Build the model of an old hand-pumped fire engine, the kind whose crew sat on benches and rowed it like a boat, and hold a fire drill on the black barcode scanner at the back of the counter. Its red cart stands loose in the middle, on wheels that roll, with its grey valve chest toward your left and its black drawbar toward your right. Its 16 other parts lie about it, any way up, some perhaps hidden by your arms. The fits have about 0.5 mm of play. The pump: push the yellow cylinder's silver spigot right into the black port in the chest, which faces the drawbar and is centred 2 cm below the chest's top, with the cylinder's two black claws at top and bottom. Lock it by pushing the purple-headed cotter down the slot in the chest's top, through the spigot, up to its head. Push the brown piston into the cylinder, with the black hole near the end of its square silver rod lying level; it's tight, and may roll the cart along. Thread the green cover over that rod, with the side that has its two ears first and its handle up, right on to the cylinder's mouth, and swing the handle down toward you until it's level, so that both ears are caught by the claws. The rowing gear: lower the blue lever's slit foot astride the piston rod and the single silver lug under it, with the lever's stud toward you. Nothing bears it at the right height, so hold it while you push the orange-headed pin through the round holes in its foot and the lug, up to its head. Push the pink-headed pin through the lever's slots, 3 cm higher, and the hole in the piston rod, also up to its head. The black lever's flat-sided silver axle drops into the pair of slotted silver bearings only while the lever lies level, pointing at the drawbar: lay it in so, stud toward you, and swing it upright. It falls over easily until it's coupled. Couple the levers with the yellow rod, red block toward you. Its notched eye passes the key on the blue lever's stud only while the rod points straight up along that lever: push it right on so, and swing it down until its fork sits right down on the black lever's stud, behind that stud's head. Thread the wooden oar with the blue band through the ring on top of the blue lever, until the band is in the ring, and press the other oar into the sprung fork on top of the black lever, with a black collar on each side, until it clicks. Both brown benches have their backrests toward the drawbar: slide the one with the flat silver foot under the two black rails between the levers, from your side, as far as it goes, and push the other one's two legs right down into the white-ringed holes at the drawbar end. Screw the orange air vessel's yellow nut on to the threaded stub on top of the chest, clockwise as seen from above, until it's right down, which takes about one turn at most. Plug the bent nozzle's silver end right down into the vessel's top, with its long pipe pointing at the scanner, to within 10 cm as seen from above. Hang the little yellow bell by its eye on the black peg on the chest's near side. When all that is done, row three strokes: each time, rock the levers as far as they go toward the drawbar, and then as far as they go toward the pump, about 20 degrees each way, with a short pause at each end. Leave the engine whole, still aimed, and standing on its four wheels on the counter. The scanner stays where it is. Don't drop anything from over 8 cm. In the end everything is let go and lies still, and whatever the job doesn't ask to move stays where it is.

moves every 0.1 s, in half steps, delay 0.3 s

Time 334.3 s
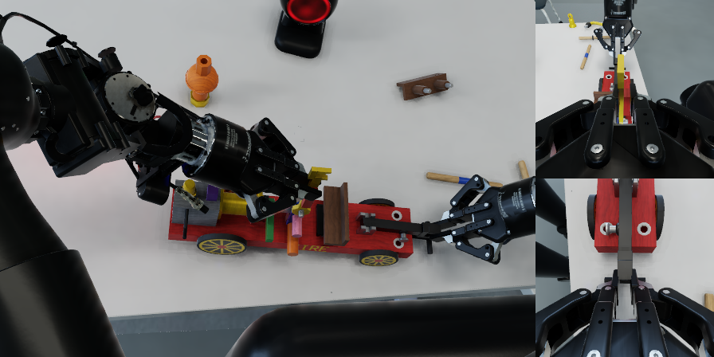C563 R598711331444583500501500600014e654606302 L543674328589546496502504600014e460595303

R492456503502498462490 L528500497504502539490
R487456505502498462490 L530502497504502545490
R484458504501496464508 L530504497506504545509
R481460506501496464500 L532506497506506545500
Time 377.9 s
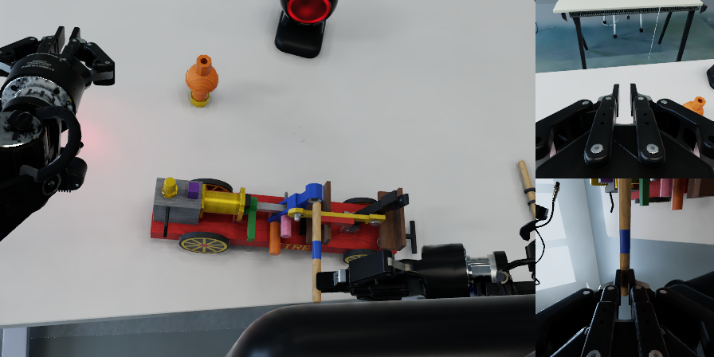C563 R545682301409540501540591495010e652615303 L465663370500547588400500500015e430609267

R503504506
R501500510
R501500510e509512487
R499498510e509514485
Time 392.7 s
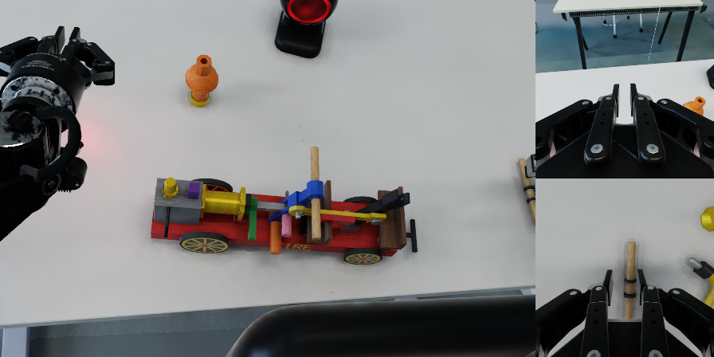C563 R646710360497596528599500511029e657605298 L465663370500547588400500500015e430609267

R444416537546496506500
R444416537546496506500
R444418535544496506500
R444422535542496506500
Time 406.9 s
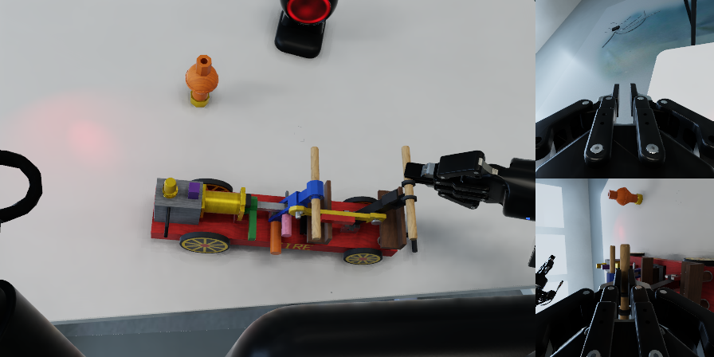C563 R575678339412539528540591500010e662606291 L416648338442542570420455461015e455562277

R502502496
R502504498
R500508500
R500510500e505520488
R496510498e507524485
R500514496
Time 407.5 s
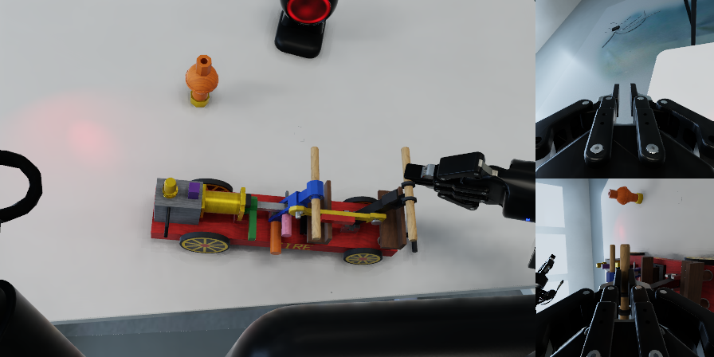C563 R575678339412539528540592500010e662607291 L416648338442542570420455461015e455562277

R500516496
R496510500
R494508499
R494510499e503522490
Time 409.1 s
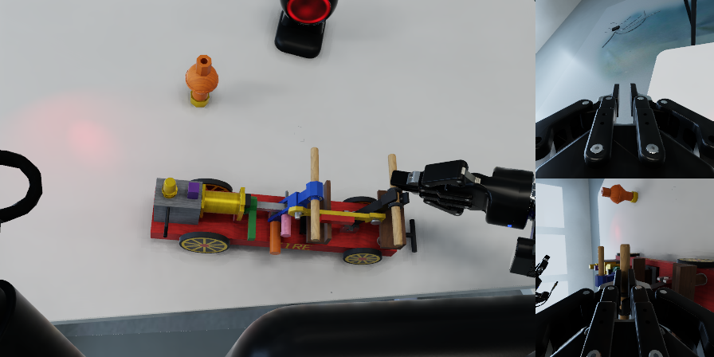C563 R573684339412538528540592500010e662617288 L416648338442542570420455461015e455562277

R500502498498500500509
R500502500498500500506
hold
hold
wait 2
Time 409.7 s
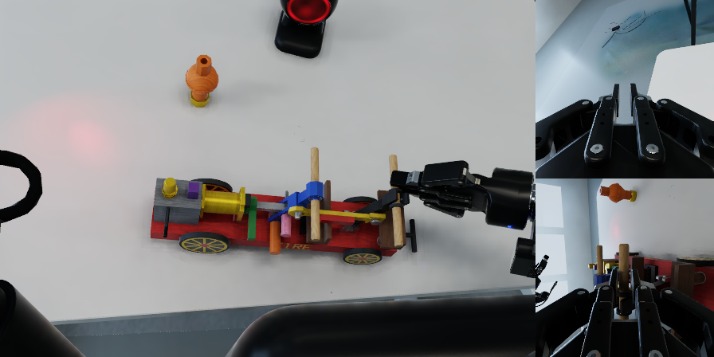C563 R573685339412539528540592499018e662617288 L416648338442542570420455461015e455562277

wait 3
R516486496
R531474491
R545476496502502498500
R548482503503504494500
R561492512501506488500
R570500521502508484500e513478471
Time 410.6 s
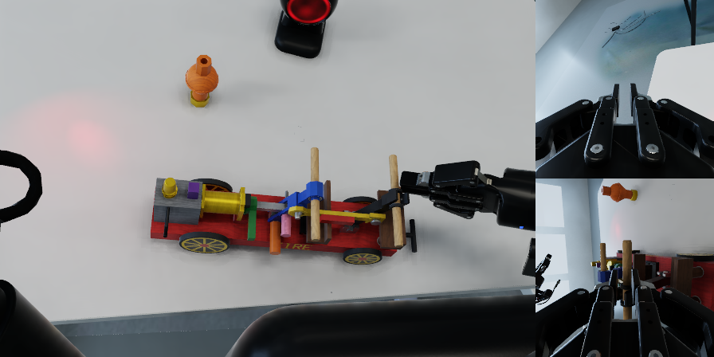C563 R576682338412539528540592499018e664614286 L416648338442542570420455461015e455562277

R587510536502512476500e511478473
R601522538499514470500
R604522542499516466500
R600514548501518464500
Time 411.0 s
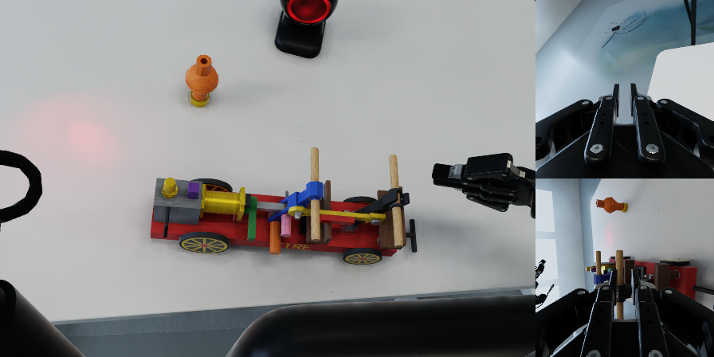C563 R588680341417546532548588498018e666609281 L416648338442542570420455461015e455562277

R596514543502518462500
R596512543502518460500
R594512545502518460500
R592510545502518460500
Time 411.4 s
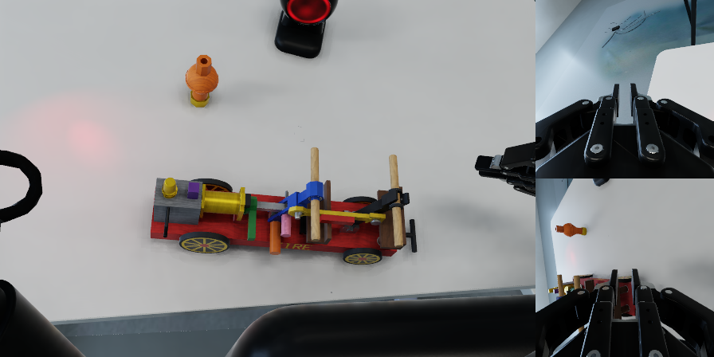C563 R609686348435565539568573490018e667604278 L416648338442542570420455461015e455562277

R590510545502518462506
R588512545502518462506
R586514544500518462505
R586514542500516462500
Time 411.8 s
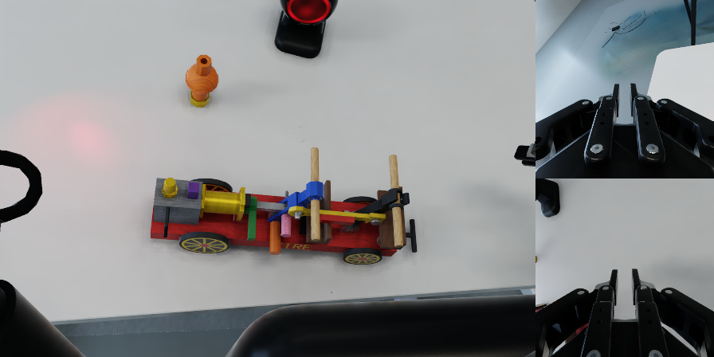C563 R626690355459580545583553481018e667602278 L416648338442542570420455461015e455562277

R588514545499514464500
R590518545497514466500
R588518545499512470500e483534535
R582518542498510474500e481536534
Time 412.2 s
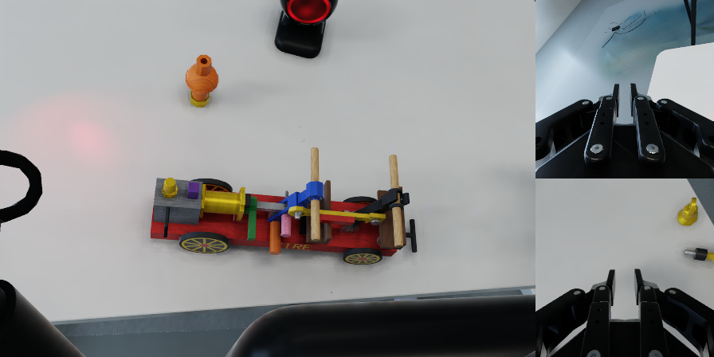C563 R649693365493588548591524468024e666604283 L416648338442542570420455461015e455562277

R569532531498510482500
R553538529497506486500
R528542523499502494500
R510544519
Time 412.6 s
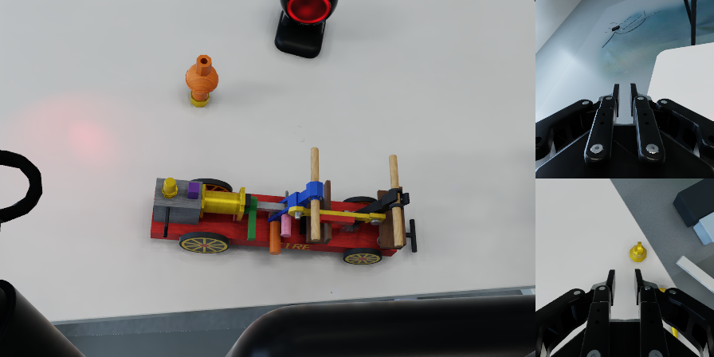C563 R667696374516587547591505459024e662610290 L416648338442542570420455461015e455562277

R501530506
R500514498
R500504498
hold
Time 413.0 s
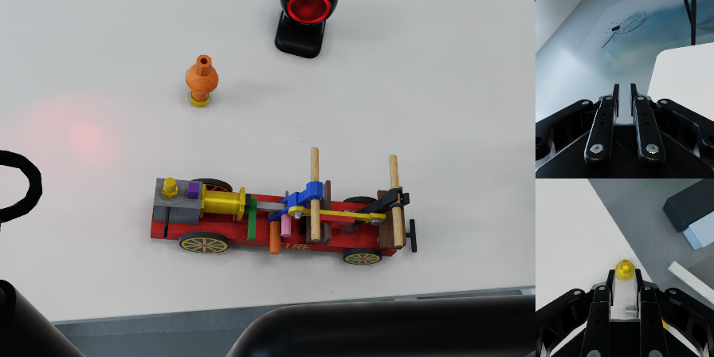C563 R673703379521586546591501458024e658616295 L416648338442542570420455461015e455562277

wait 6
R503514506
R507528515
R505534515
R503532514
R503524510
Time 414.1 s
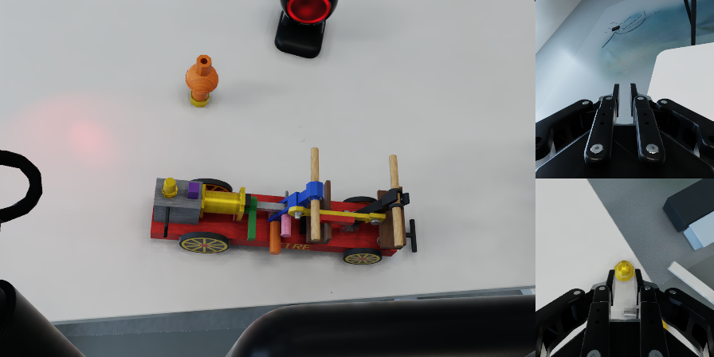C563 R674705379521586546591501458024e657617296 L416648338442542570420455461015e455562277

R501518508
R500508504498500500475
R498504500498500500475
R498498502500500500487
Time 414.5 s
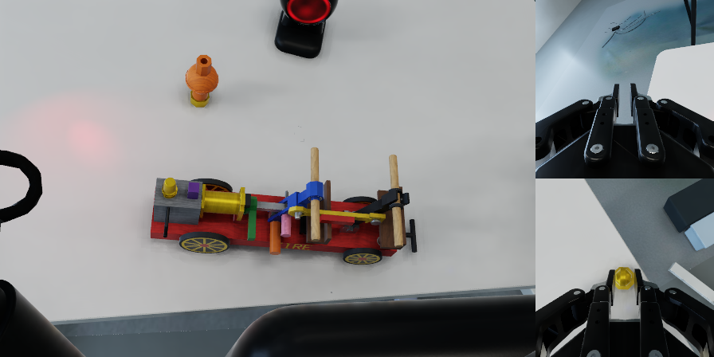C563 R675711382521586546591500458024e652622300 L416648338442542570420455461015e455562277

R500498504502500500494
R500498502502500500494
R500498502500500500494
R500488500
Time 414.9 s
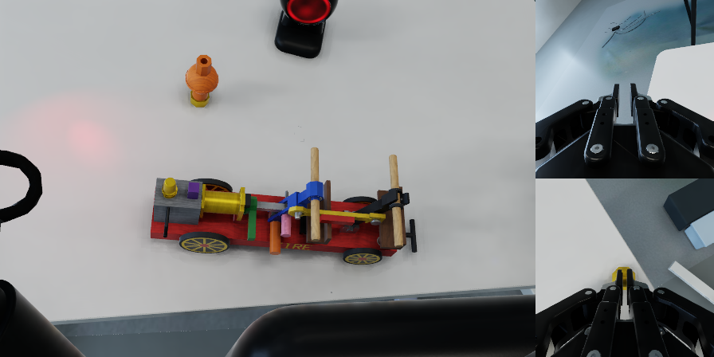C563 R675712382521587545591500458006e651623301 L416648338442542570420455461015e455562277

R502476502
R500460504
R502450504
R502466504
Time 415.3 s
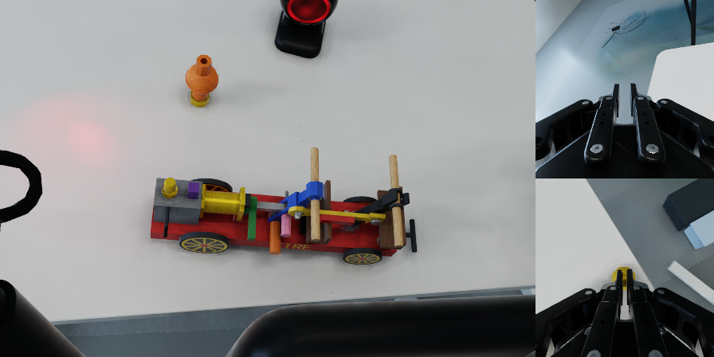C563 R675711382521587544591499458006e652622301 L416648338442542570420455461015e455562277

R504484504
R500496502
hold
hold
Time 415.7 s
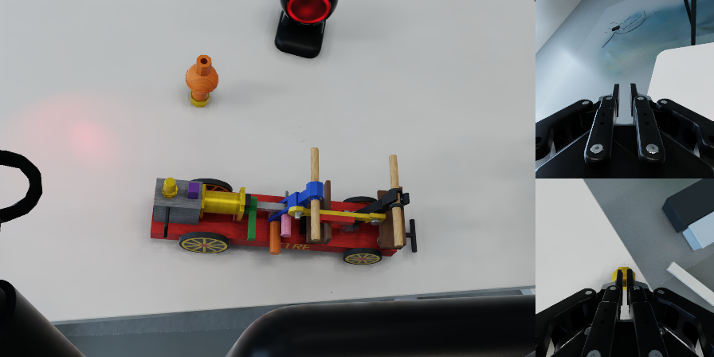C563 R675705382521587545591500458006e654618299 L416648338442542570420455461015e455562277

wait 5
R488482497500498500494 L534504503496506498500
R476462494500496500494 L566508506490512495500
R445456489498488504494 L596508509485524493500e553468509
R419462482495482506494 L609506512481532490500e562462502
R402466479495476508494 L615504515479538490500
R402466479493472507494 L611502515479540490500
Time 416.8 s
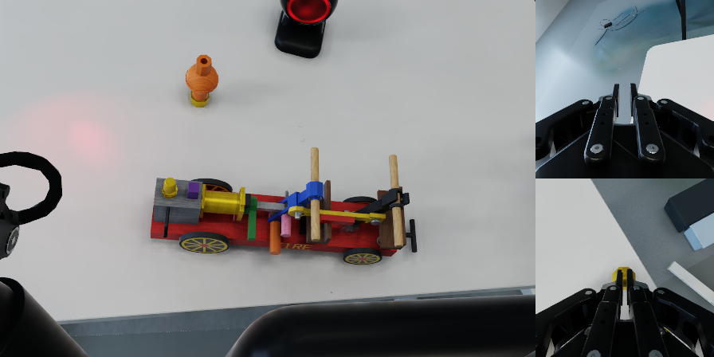C563 R671700381519587545592500460006e656615298 L425650338448547571416455468015e458560277

R406466477493470509494 L609500514481544488507
R404464479495468510494e504462498 L607500514483546486507
R406466479497466510494e500460500 L601500512485546487511
R405462483499464510494 L599500511485548487508
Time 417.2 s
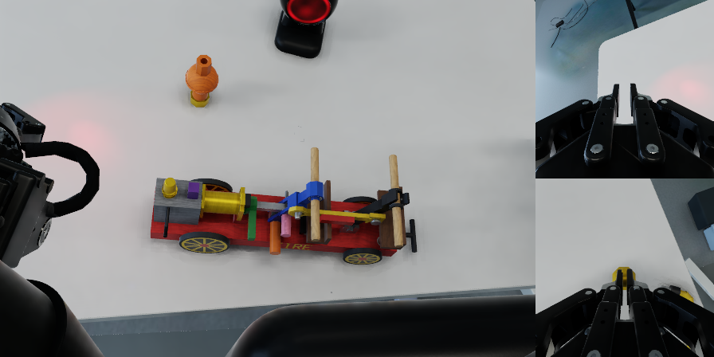C563 R651694376507590543597504477006e659609295 L447653340472563572408460500016e466553275

R409464483499464512494 L597502511487548485511
R410468479499464512494 L597502513489548485507
R411468481501464512494 L596506509489548485510e498510522
R410470479501464512494e491476509 L596508507490548483507
